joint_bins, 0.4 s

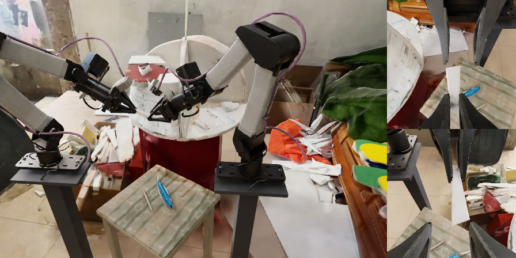R joints 48 80 29 15 -35 -23, 161 12 716, 2 88 -48, 100 -2 0, 36. L joints -29 63 29 -17 46 42, 168 82 729, 5 -84 -54, -100 -4 -2, 8. Camera -647 -187 1158, 85 6 -52, 7 -100 0

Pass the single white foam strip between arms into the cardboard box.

118 113 128 106 121 119 105 167 135 124 121 131 148 0
